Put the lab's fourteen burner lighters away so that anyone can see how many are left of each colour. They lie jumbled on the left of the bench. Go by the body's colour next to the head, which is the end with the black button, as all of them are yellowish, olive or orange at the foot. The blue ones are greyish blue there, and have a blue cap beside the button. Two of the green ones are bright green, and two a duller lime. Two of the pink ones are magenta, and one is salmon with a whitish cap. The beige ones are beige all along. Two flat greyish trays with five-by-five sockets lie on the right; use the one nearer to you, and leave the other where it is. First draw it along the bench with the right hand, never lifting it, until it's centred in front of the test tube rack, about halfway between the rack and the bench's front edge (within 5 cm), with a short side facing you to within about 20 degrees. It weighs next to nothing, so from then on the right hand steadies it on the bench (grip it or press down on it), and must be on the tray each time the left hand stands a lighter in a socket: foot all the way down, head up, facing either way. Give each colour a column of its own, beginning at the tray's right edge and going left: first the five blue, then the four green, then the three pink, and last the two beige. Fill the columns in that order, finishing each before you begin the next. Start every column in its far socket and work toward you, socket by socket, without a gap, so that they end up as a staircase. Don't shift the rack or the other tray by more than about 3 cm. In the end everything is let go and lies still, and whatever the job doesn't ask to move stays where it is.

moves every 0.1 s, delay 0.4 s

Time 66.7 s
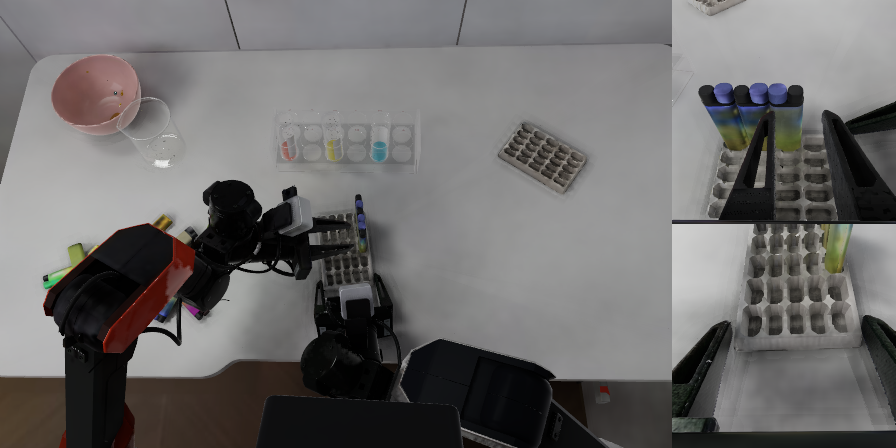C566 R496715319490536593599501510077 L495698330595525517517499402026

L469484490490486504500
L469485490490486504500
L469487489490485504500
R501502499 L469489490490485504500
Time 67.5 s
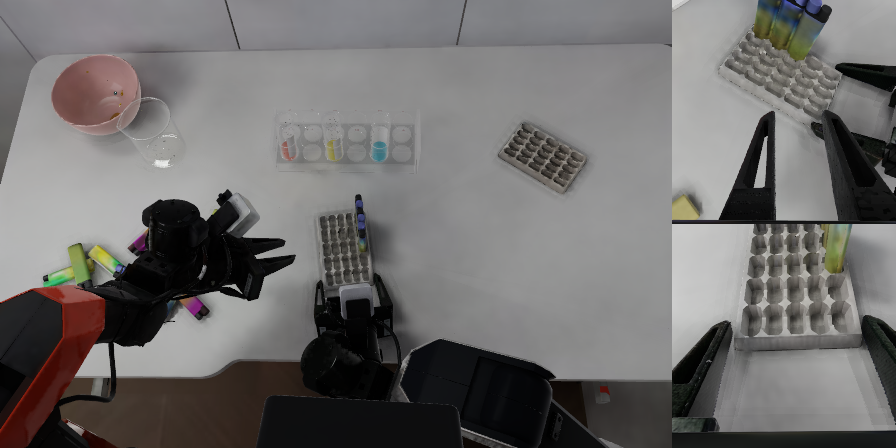C566 R496715319490536593599501510077 L473695323578550538556471422026

L469499491490485504500
R501502500 L469500491491484504500
L469502491491484504500
L468504491491484505500
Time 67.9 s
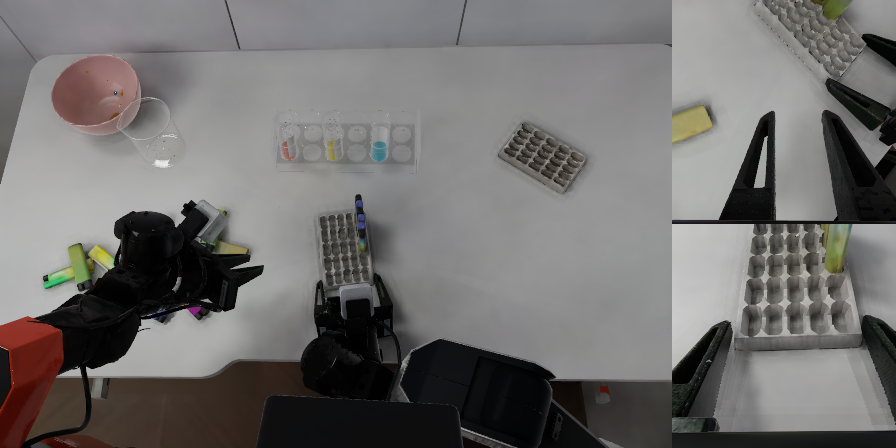C566 R496715319490536593599501510077 L461696318565563542573464441026

L467507491490484505500
L467508491490483505500
L466508492491483505500
L468509492491484505500
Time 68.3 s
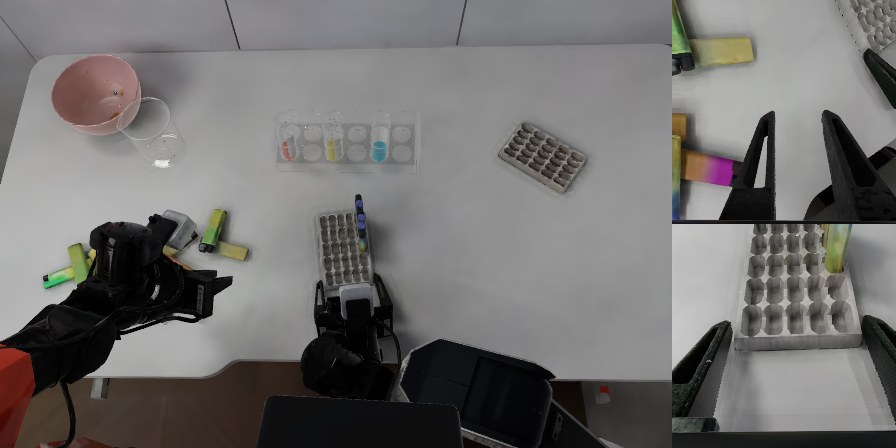C566 R496715319490536593599501510077 L449699314551574544586463464026

L479505495495489503500
L482505495495491502500
L482506495495490502500
R501502499 L481507495494490503500
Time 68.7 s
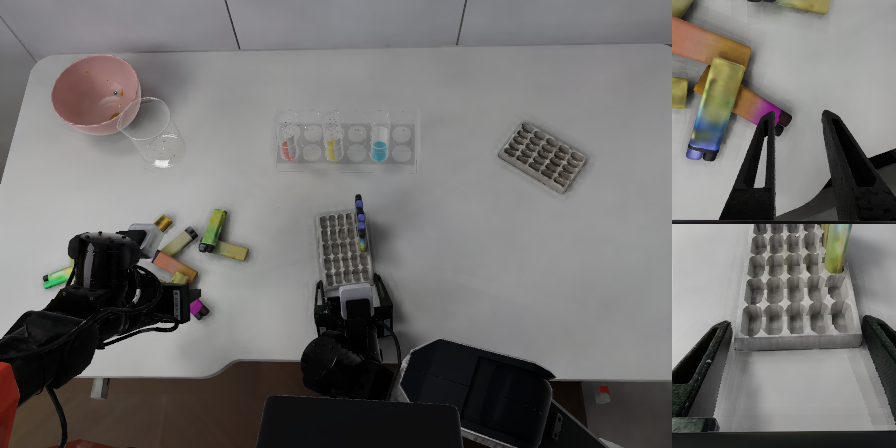C566 R496715319490536593599501510077 L436703310534584542594467490026

L485507495495492502500
L488506496495493502500
L490506497496494502500
L492506497496496501500
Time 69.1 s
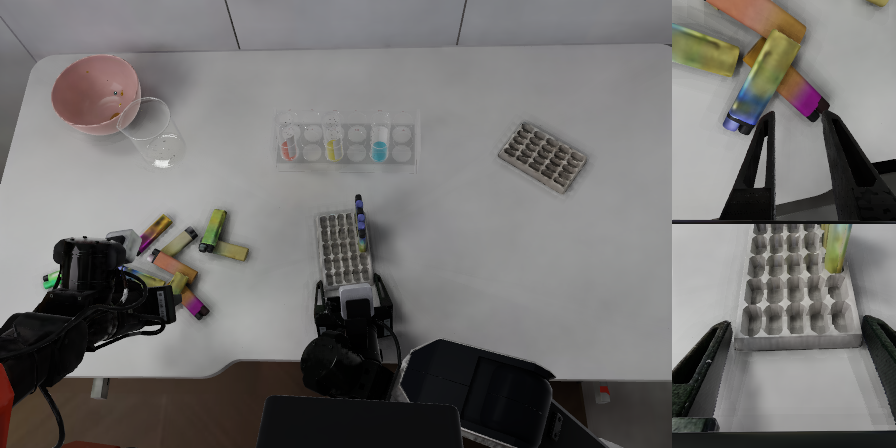C566 R496715319490536593599501510077 L430705309527587541595470501026

L494504498497497501500
L496503499493477491500
L498502500489457482500
L498501500488451479500
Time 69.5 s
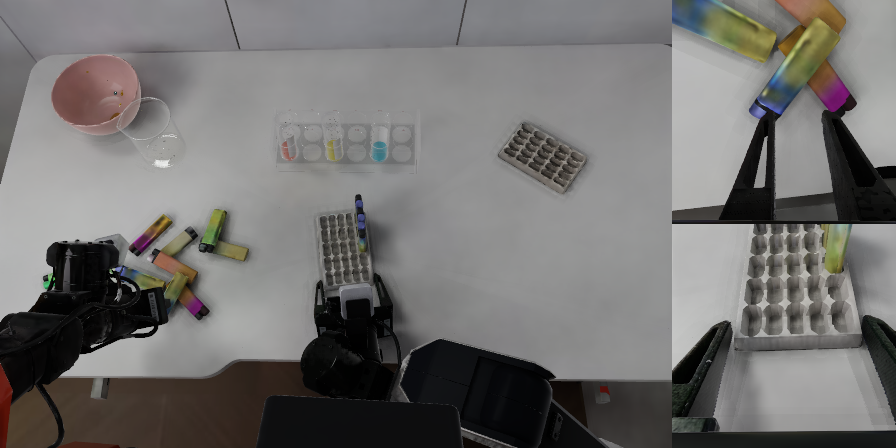C566 R496715319490536593599501510077 L426707308522590538596472510026

L499501499488451479500
L499501499488451479500
L500501499489451479500
L500501499489451479500
